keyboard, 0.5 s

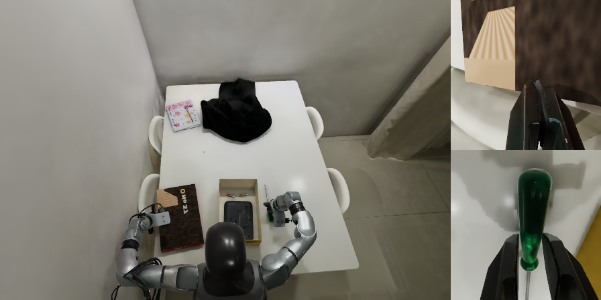R 219 1146 403, -16 98 11, -99 -15 -7, 18. L -286 1102 365, 26 82 52, 17 49 -86, 0. Camera 1164, 0 84 54, 100 -1 0

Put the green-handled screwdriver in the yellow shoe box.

R> x13 L> a10 f5 s9 j1
